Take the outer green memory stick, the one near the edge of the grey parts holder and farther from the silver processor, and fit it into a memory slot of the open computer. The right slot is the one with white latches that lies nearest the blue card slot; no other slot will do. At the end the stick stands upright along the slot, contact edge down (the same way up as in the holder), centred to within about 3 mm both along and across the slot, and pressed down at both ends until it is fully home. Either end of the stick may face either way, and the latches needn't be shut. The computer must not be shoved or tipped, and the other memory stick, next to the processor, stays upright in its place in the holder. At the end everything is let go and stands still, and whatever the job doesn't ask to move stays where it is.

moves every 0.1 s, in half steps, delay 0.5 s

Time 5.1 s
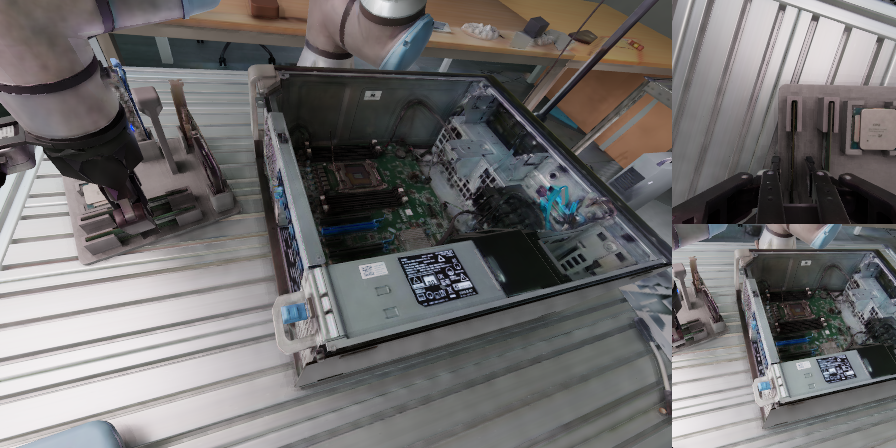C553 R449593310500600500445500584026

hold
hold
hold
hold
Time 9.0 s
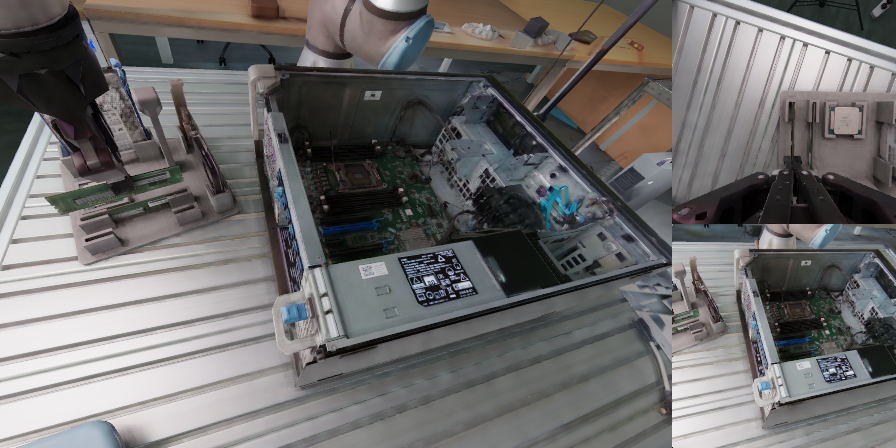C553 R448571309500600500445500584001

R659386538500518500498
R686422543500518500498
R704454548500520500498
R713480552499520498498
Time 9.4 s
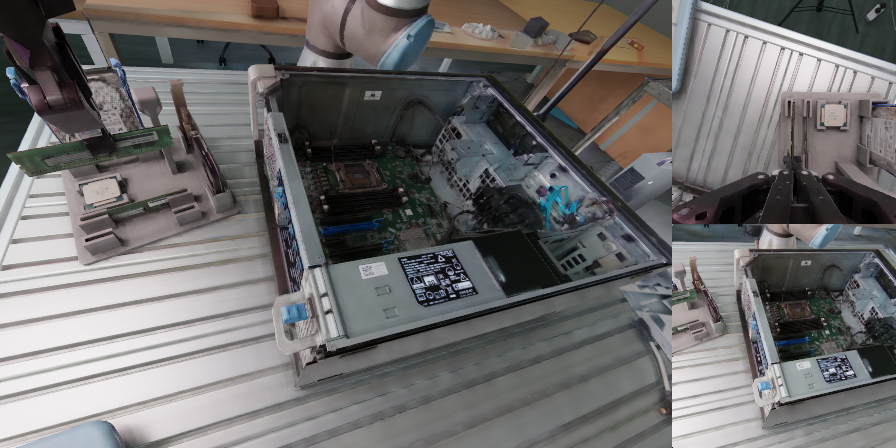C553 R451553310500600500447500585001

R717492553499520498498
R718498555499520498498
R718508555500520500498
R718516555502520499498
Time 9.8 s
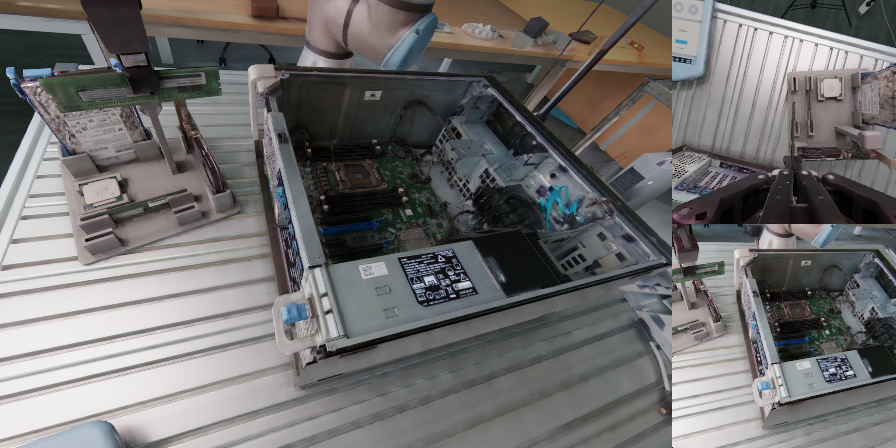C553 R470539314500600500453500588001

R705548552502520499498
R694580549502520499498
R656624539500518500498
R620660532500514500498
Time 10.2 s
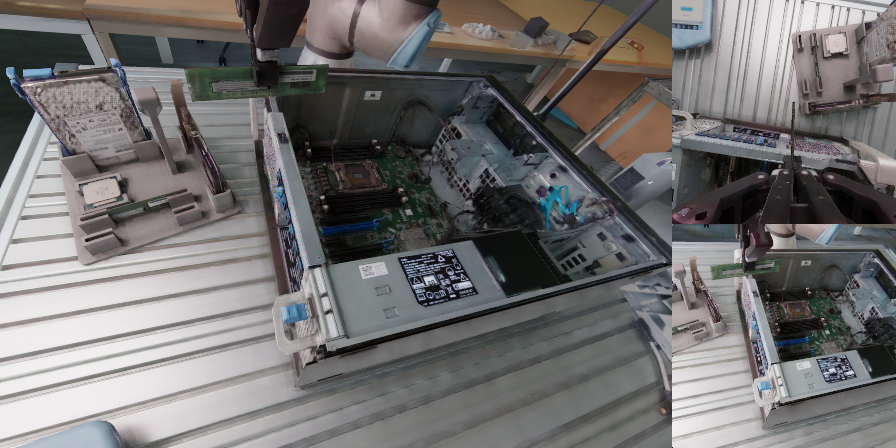C553 R493538319500600500460500592001

R579676522500510500498
R548682516
R528666511
R515650508
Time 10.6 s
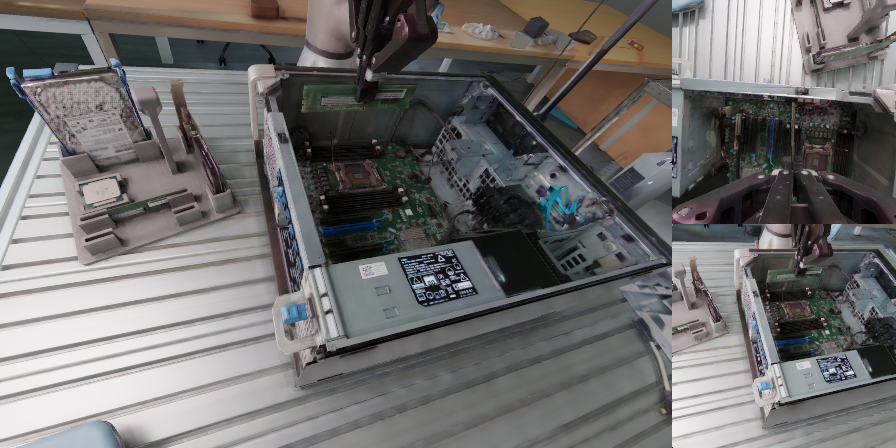C553 R517543325500600500468500595001

R510622506
R505598505
R504568505
R504542505
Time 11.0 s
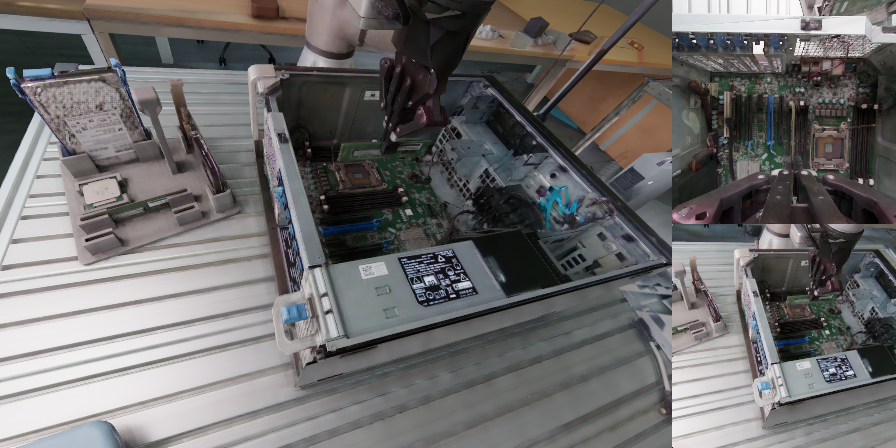C553 R529562328500600500472500596001

R503524503
R503514503
R503508503
R503506503
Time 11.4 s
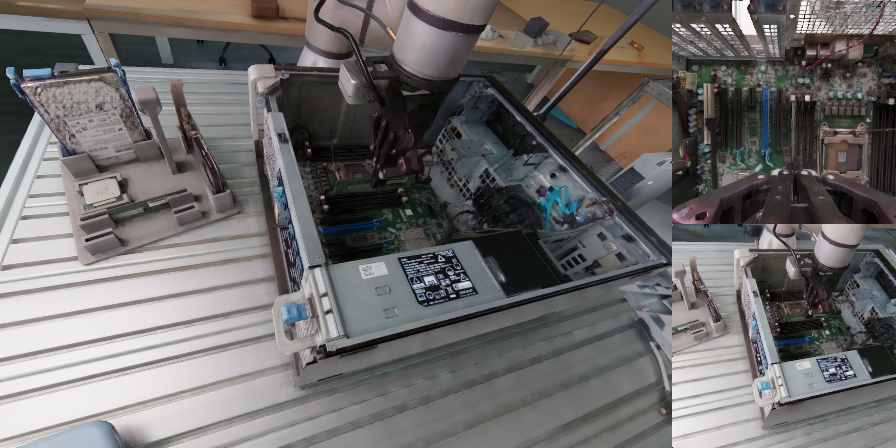C553 R530579328500600500473500596001

R503504503
R502502501
hold
hold
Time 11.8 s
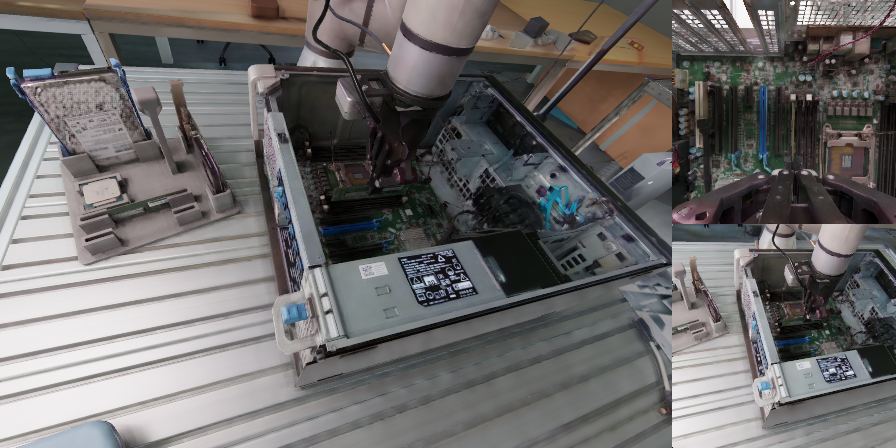C553 R530581328500600500473500596001

hold
hold
R498504501
R496510501
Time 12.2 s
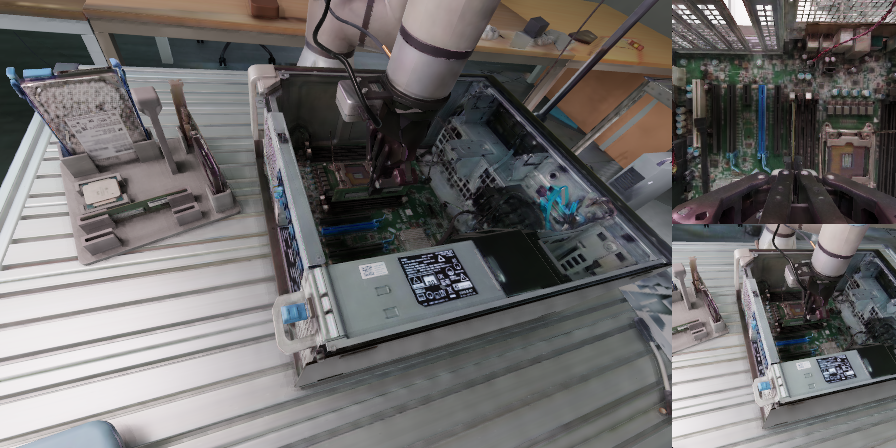C553 R530582329500600500473500596001

R496512501
R496516501
R496516501
R498516501
R498514501
R498512501
R498510501
R498508501
R498506499
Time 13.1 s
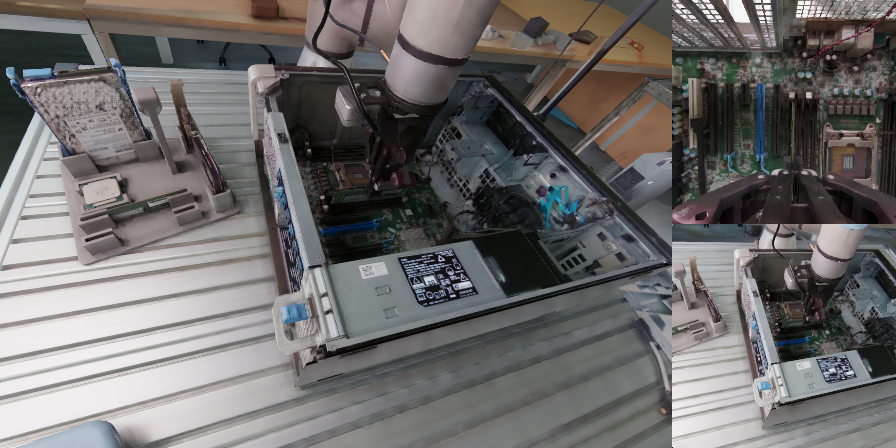C553 R530584329500600500473500596001

R498506499
R498506499
R498504499
R498504499
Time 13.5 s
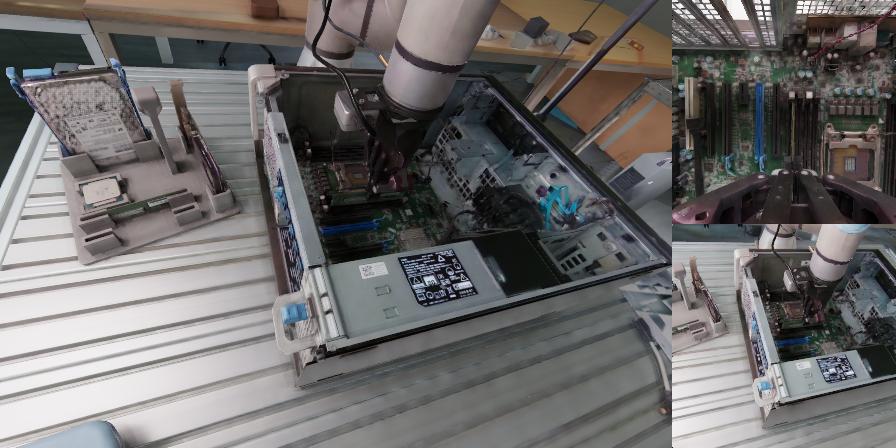C553 R530585329500600500473500596001

R500504500
hold
R499504498
hold
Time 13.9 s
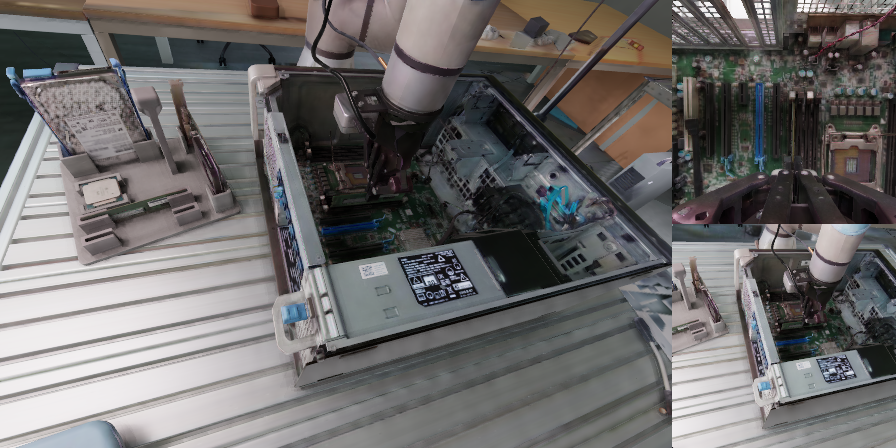C553 R530586329500600500473500596001

R501502498
R501502498
hold
hold
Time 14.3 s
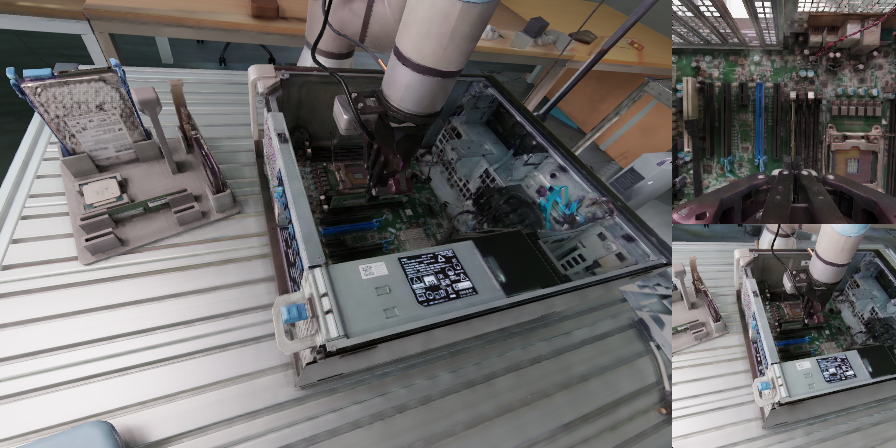C553 R530586329500600500473500596001

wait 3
R500502500
R498506501
R498508501
R498508501
R498508501
R498508501
R498506501
R498506501
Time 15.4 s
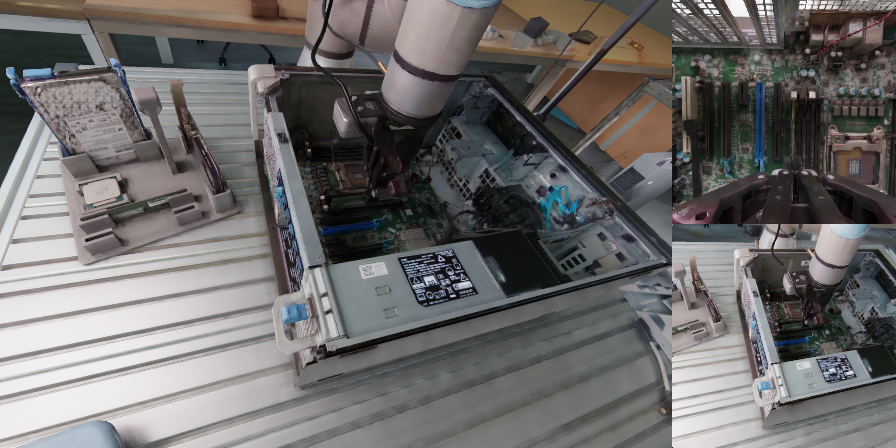C553 R530587328500600500473500596001

R498506501
R498504501
R499504502
R499504502
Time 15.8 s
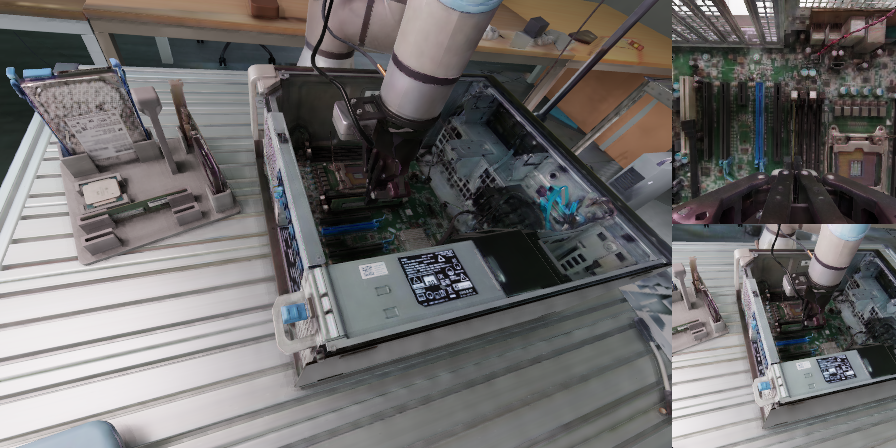C553 R530588328500600500473500596001

R499504502
R499504502
R499504502
R499504502
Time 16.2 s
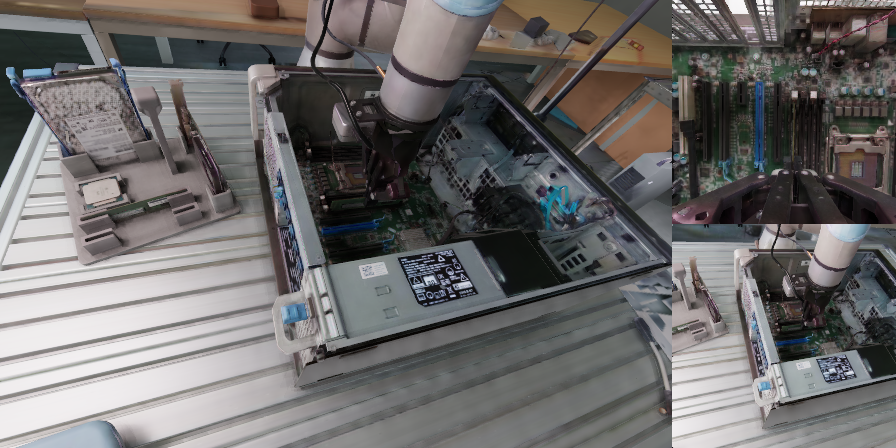C553 R530588328500600500473500596001

R499504502
R499504502
R499504502
R499504502
R499504502
R499504502
R499504502
R499504502
R499504502
R499502502500500500520
R499502502500500500520
R499502502500500500520
R499502502502500499520
R500490500502500499513
R500476500
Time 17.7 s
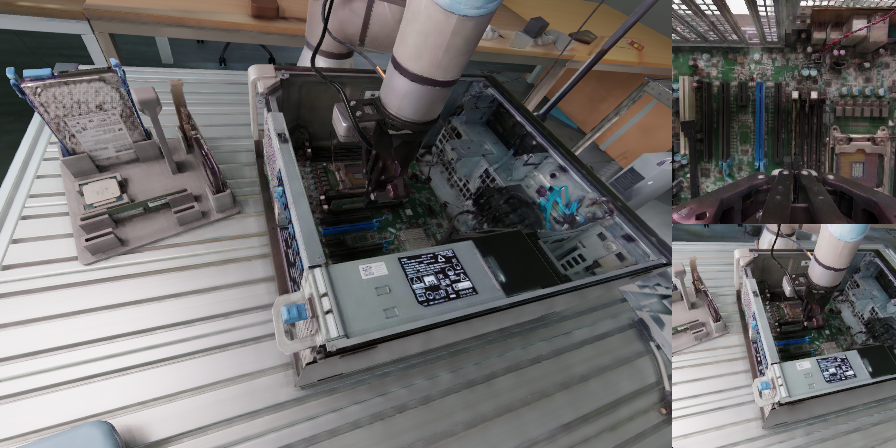C553 R530588328500600500473500596001

R500452500
R499430498
R499402498
R499380498
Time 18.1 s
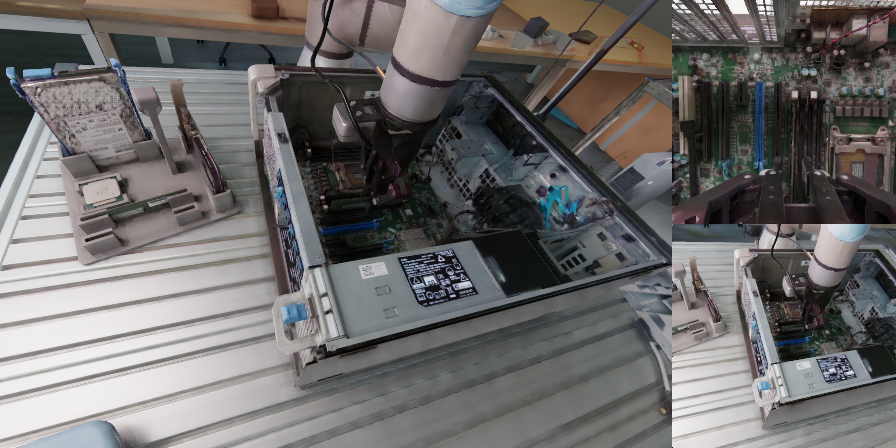C553 R530588328500600500473500596021

R500356500
R500338500
R500336500
R499338502
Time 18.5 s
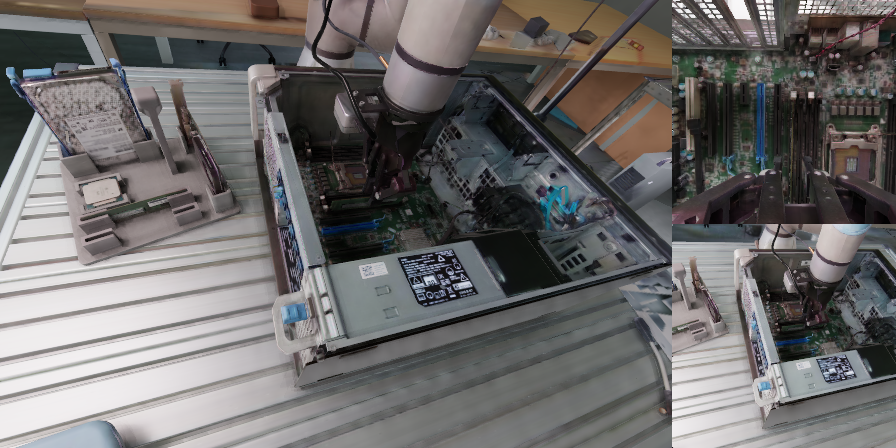C553 R530584328500600501473499596021

R499360502
R499382502
R499418502
R498448501
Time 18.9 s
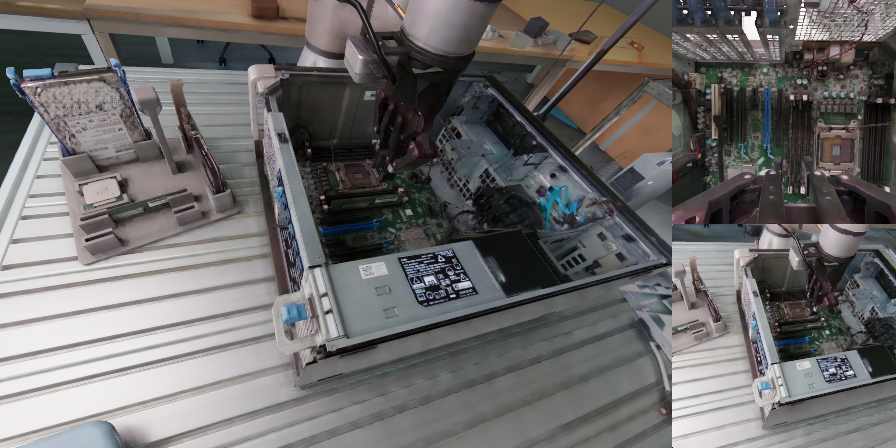C553 R530565328500600501473499596021

R500472500
R500486500
R500492500
R500496500
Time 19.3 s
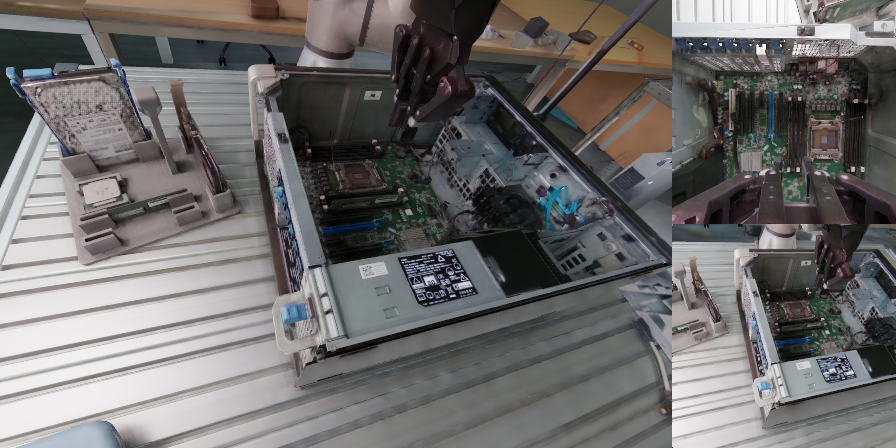C553 R530549328500600501473499596021

hold
hold
hold
hold
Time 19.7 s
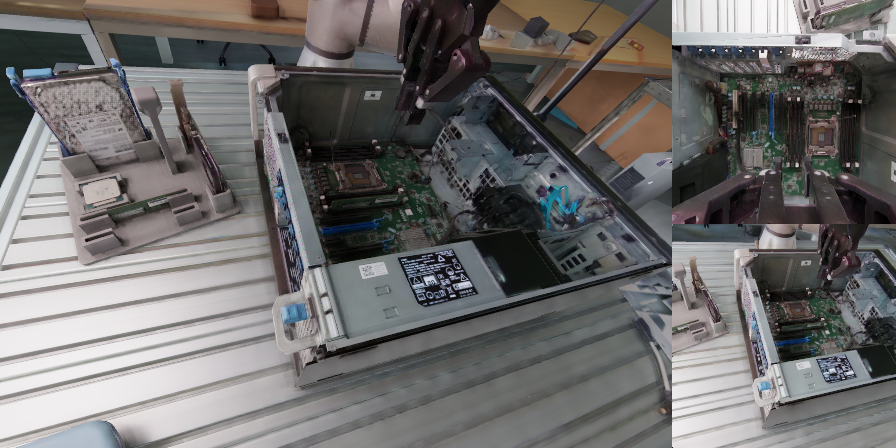C553 R530546328500600501473499596021

hold
hold
hold
hold
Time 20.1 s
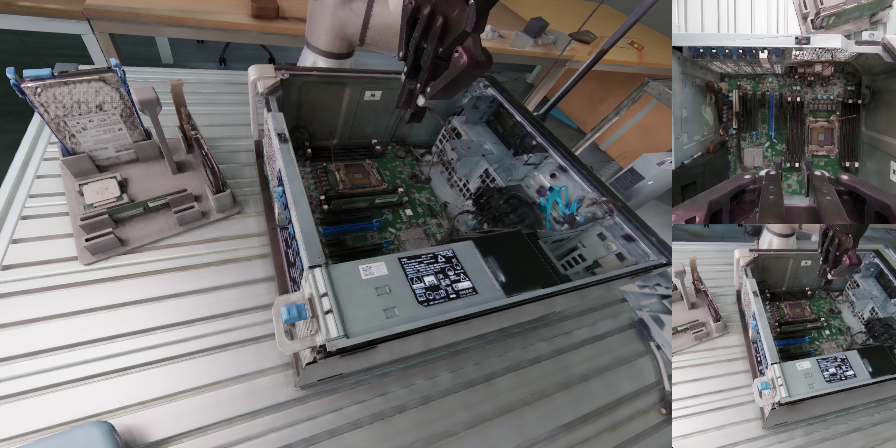C553 R530546328500600501473499596021

hold
hold
hold
hold
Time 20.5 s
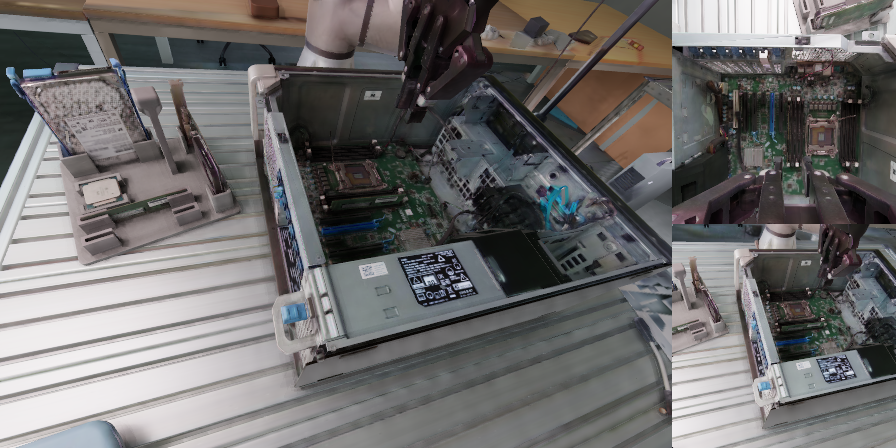C553 R530546328500600500473500596021

hold
hold
hold
hold
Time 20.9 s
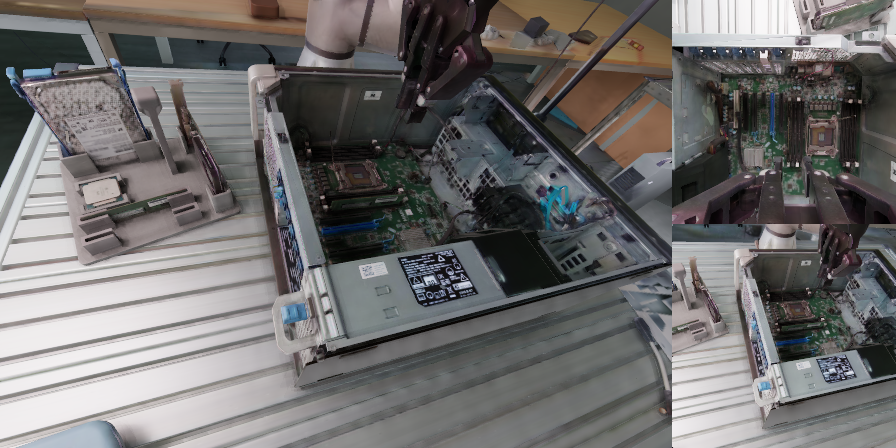C553 R530546328500600500473500596021

done
